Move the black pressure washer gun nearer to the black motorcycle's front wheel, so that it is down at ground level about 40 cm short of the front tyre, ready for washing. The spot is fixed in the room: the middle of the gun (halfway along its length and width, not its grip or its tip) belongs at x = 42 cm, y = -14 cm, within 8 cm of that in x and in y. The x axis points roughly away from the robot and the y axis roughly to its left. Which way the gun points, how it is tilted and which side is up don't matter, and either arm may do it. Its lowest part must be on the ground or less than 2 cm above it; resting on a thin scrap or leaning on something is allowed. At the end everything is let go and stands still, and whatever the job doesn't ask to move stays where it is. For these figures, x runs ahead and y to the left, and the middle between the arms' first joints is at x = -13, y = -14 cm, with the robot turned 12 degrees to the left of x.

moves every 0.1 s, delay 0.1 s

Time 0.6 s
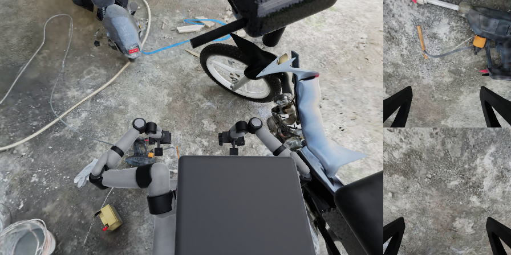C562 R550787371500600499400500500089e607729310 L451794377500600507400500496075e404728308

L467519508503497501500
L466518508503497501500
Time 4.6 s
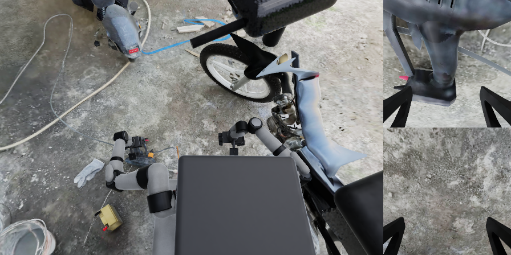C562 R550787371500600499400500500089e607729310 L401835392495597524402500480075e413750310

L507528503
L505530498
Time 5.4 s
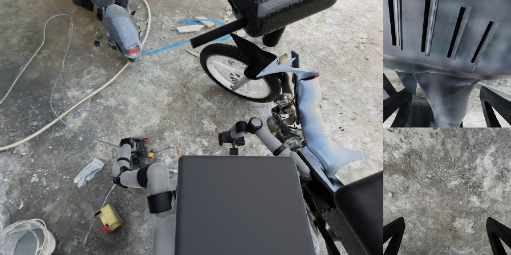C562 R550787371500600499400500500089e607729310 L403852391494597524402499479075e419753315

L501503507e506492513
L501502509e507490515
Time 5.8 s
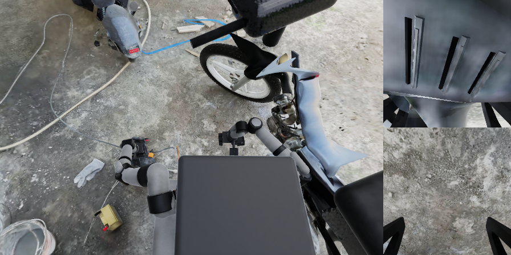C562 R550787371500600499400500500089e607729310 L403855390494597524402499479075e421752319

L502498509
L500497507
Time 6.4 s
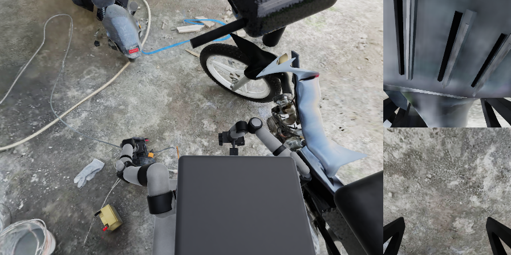C562 R550787371500600499400500500089e607729310 L402855391494597525402499479075e423751321

L500497506
L501496508
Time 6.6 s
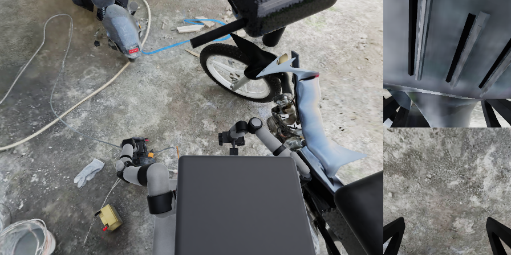C562 R550787371500600499400500500089e607729310 L403855391494597525402500479075e423751321

L501496507
L501496507
L499496507
L498496506
L500496507
L499496507
L499496507
L500495507
L500496507502500500460
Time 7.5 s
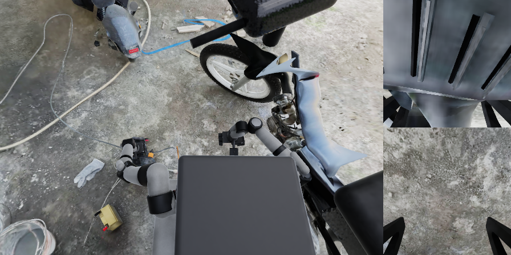C562 R550787371500600499400500500089e607729310 L403855391495597525402500479075e423751321

L499496506502500501460
L500496507502500500460
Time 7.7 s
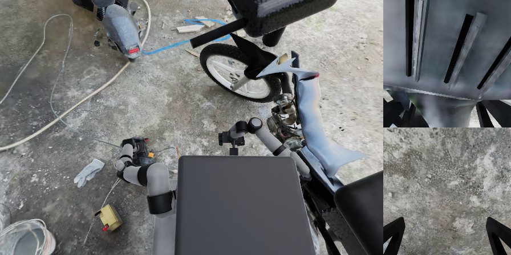C562 R550787371500600499400500500089e607729310 L403855391494597525402500479063e423751321

L500497506502500500460
L499496506502500500460
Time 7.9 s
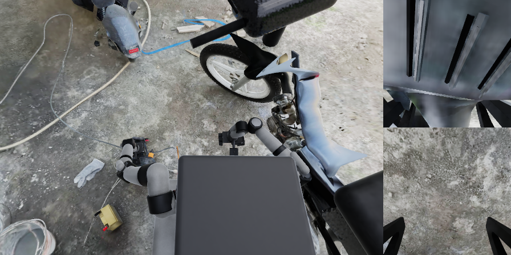C562 R550787371500600499400500500089e607729310 L403855391494597525402500479063e423751321

L500496507
L499497506
L501496507
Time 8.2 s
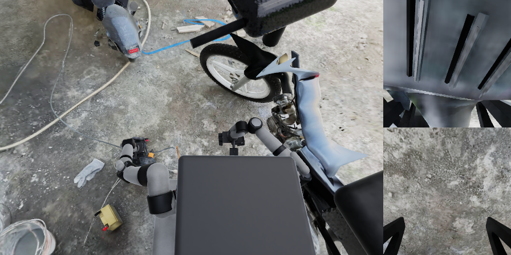C562 R550787371500600499400500500089e607729310 L403855391494597525402500479063e423751321

L501496507
L500496507
L500496506
L501496507
L499496506
L499497506
L499497506
L500496506
L501496507
L499497506
L500497506
L500491507
L498485507
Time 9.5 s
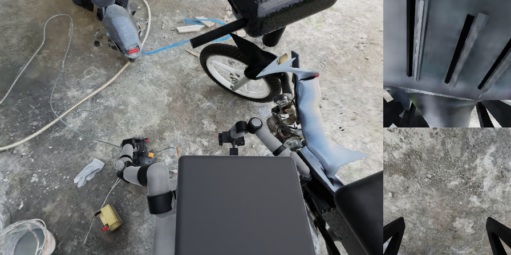C562 R550787371500600499400500500089e607729310 L403855391495597525402500479063e423751320

L501469509
L500454510
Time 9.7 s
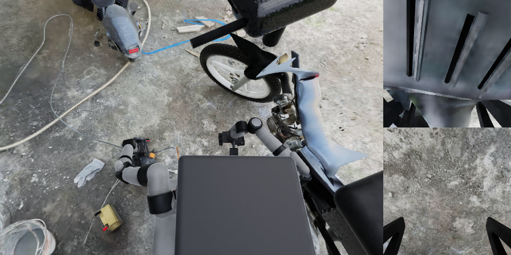C562 R550787371500600499400500500089e607729310 L406854391496597525402501480063e420750319

L504447510
L506449508501499503490
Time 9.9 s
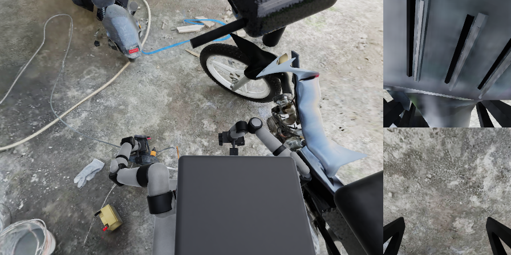C562 R550787371500600499400500500089e607729310 L408846392496597526402502479063e415745315

L503466507
L497481508
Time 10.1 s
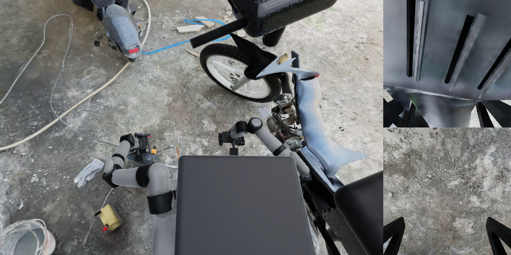C562 R550787371500600499400500500089e607729310 L411839392495597525402501479063e412741313

L494490507
L493492506
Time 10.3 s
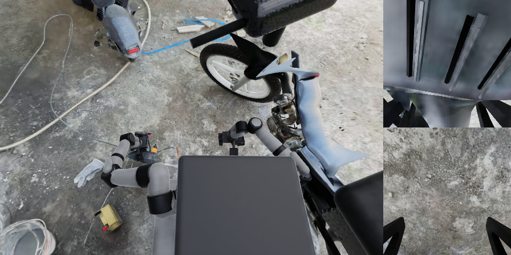C562 R550787371500600499400500500089e607729310 L411838392495597525402501479063e411740313

L495492507
L496492507
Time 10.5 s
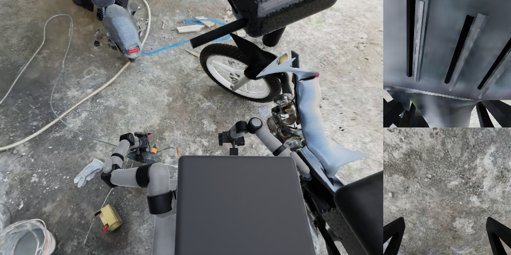C562 R550787371500600499400500500089e607729310 L410838392495597525402500478063e411740313

L497491507
L497491507
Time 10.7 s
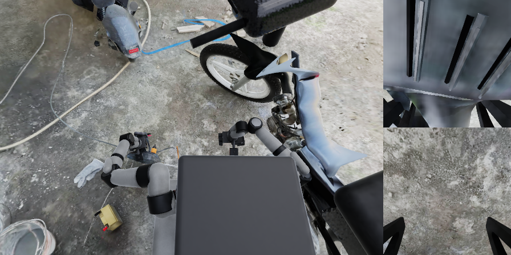C562 R550787371500600499400500500089e607729310 L410838392495597525402500478063e411740313

L497491508
L497491507
L497491507
L497491508
L496491508
L508489508502497501490
L520487509502493501490
L533485509502491499490
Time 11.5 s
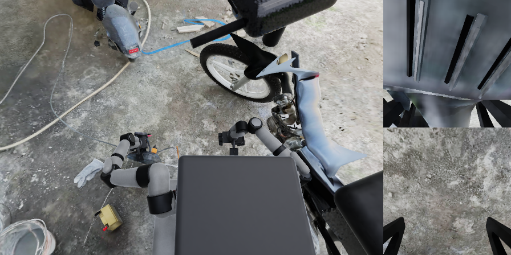C562 R550787371500600499400500500089e607729310 L412837391493597524403499476063e411739312

L534484512503489500490
L531484511503488501490
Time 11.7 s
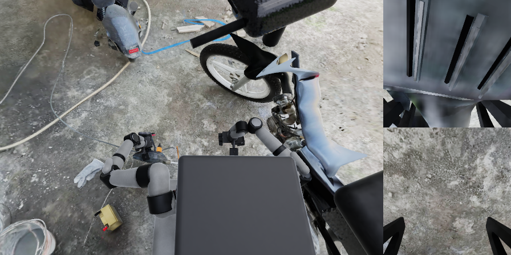C562 R550787371500600499400500500089e607729310 L421836391493597523405500470063e410739312

L530485511503488501490
L532486510502489501490
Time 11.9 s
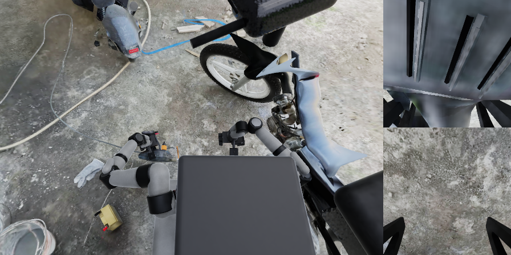C562 R550787371500600499400500500089e607729310 L427835392490597523407499463063e410739311

L533487511502489500490
L536487512503489500490
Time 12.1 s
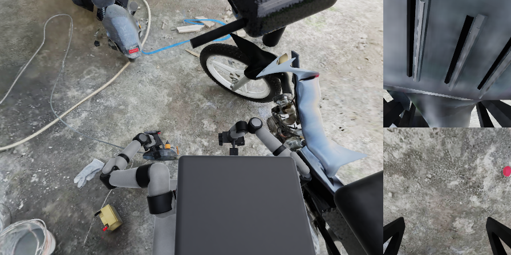C562 R550787371500600499400500500089e607729310 L432834392487597522410498456063e410740311

L541487512503489499490
L541488511502489499490
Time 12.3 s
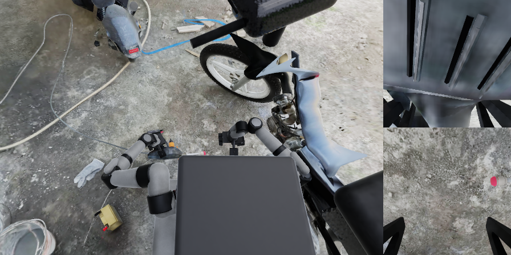C562 R550787371500600499400500500089e607729310 L439833392484596521414497449063e412741312

L540489511502488499490
L540490511502488499490
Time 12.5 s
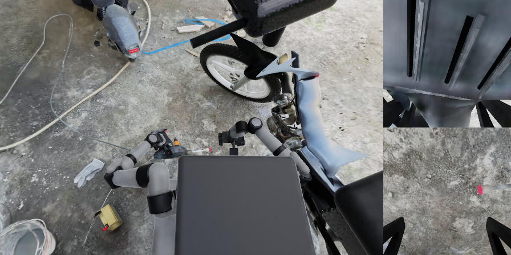C562 R550787371500600499400500500089e607729310 L446832393483596520418497443063e414744313

L542490510502489498490
L543491510503489499490
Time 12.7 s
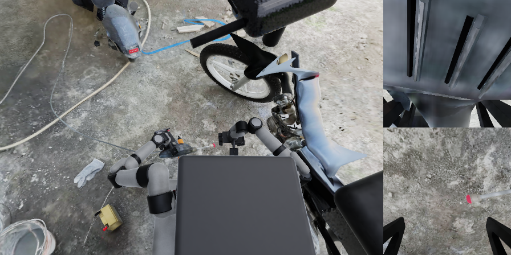C562 R550787371500600499400500500089e607729310 L453832393481596518423497436063e416748314

L543491511503489499490
L543491511503489499490
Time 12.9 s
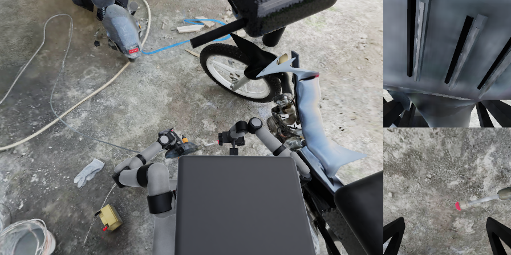C562 R550787371500600499400500500089e607729310 L461832393479596517428497430063e420751315

L543492511502489499490
L541494510502488499490
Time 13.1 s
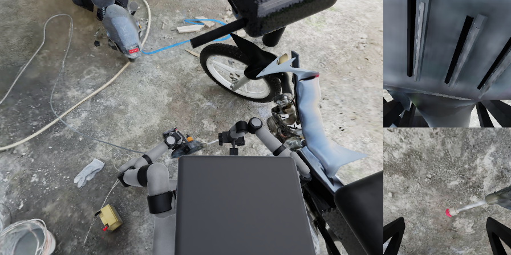C562 R550787371500600499400500500089e607729310 L469832394478596516434497425063e425755317

L541494510502489499490
L542495510502489499490
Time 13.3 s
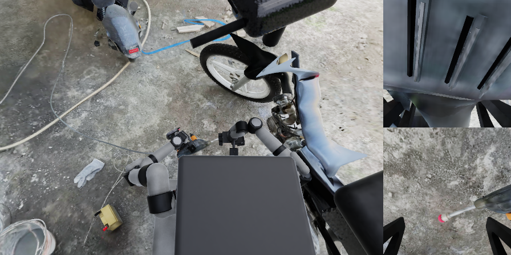C562 R550787371500600499400500500089e607729310 L476832394477596514440497420063e431759319

L543496510503489499490e534504519
L543496510503489498490e535500520
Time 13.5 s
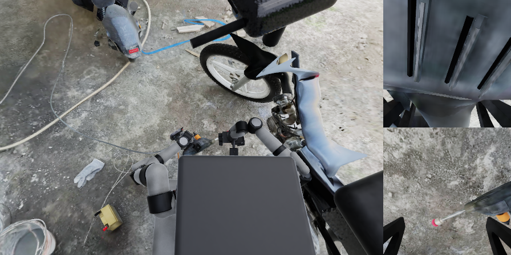C562 R550787371500600499400500500089e607729310 L483834394475596512446496416063e437762321

L542494512503489499490
L542493515503488499490
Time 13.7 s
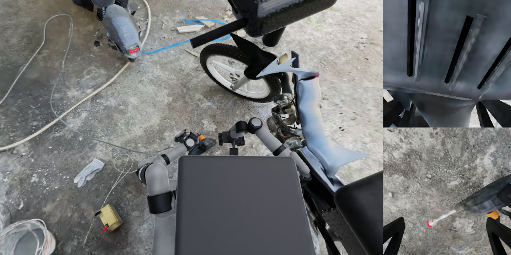C562 R550787371500600499400500500089e607729310 L490836393474596509452496412063e443763324

L543494514504489499490
L542504509503491498490e543497515
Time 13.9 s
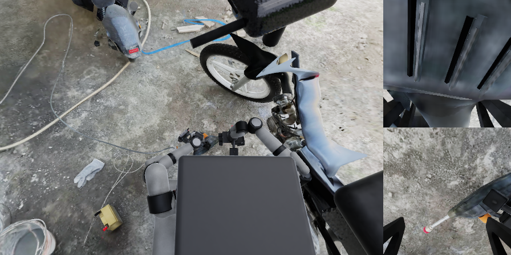C562 R550787371500600499400500500089e607729310 L496837395473596509459497409063e451764326

L538512507502492498490e543495513
L531511510503493498490
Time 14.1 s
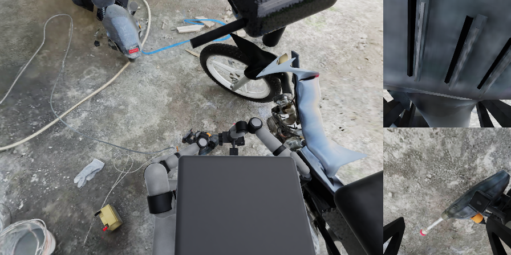C562 R550787371500600499400500500089e607729310 L503841395472596506465496406063e459764328

L524500512504495498490
L518500513504497498490
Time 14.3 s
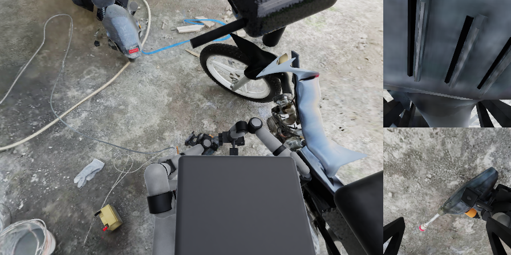C562 R550787371500600499400500500089e607729310 L507845394472596504469495405063e466764329

L512505511503498498490
L509508509503499499490
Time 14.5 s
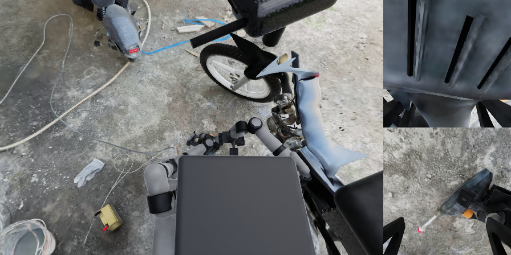C562 R550787371500600499400500500089e607729310 L509847395472596505471496404063e470764329

L510505507e515493505
L512500509503500498490e513492506
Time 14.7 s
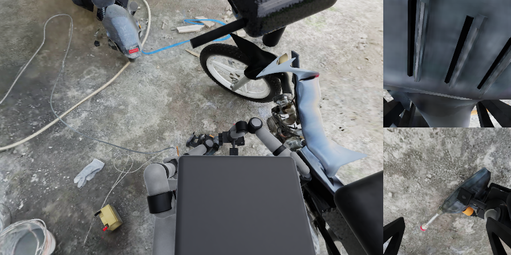C562 R550787371500600499400500500089e607729310 L508851395471596504473496404063e472764329

L512495512503500498490
L511494512503501499490
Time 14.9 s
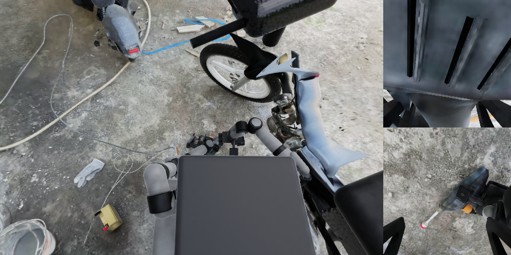C562 R550787371500600499400500500089e607729310 L509853394472596504473496404063e474763330

L507495512503501499490
L506496510503501499490
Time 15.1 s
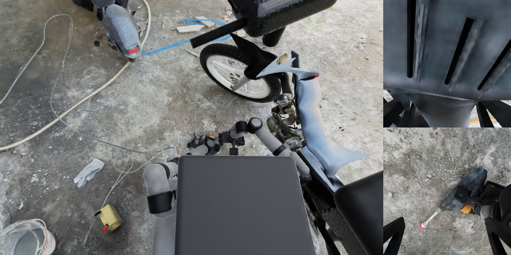C562 R550787371500600499400500500089e607729310 L510853395472596504474496404063e476763330

L506498509503501499490
L507498508
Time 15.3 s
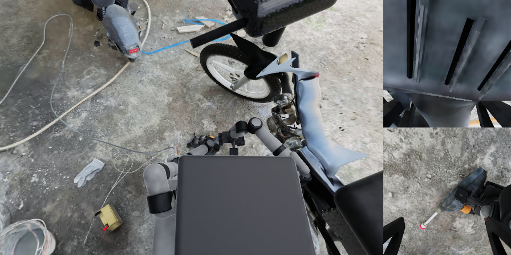C562 R550787371500600499400500500089e607729310 L510854395472596505473497404063e476763331

L506496507
L506494506
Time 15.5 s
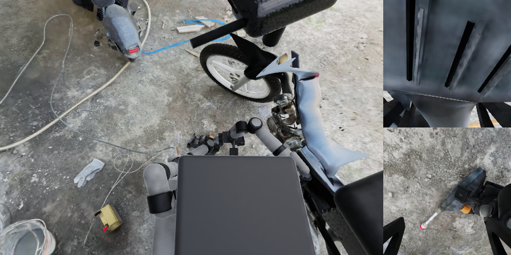C562 R550787371500600499400500500089e607729310 L510855395472596505474497404063e477763331

L506494506
L506494507
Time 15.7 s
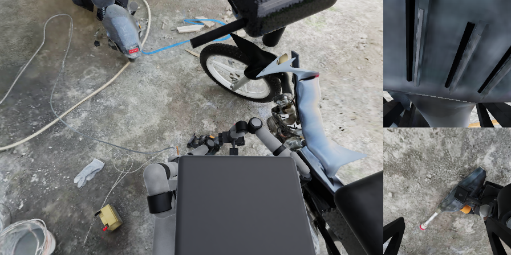C562 R550787371500600499400500500089e607729310 L510855395472596505474497404063e477763331

L505493507
L506493507
L505493507
L505494507
L505493507
L505493507
L505493507
L505494507
L505493507
L505494507502501500514
L505494507502501500514
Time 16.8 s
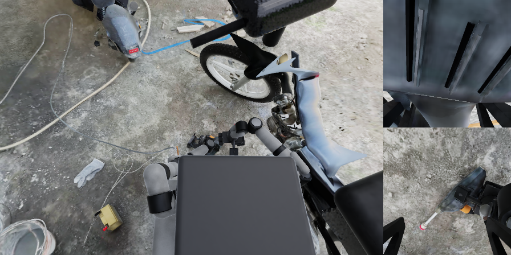C562 R550787371500600499400500500089e607729310 L510855395472596505474497404063e478763331

L505494506502501499513
L502496504
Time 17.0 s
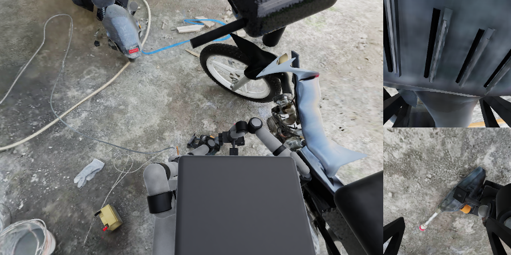C562 R550787371500600499400500500089e607729310 L511854396473596506473499404074e478762331

L500498503
L499499502
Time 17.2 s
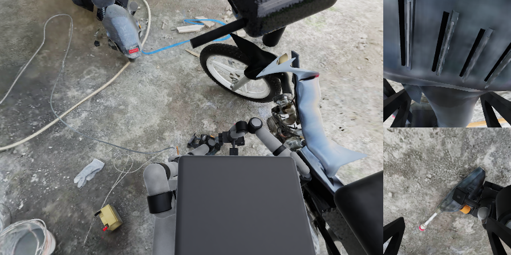C562 R550787371500600499400500500089e607729310 L512853397473596507473500404076e478762331

L499499502
L499490502
L499480502
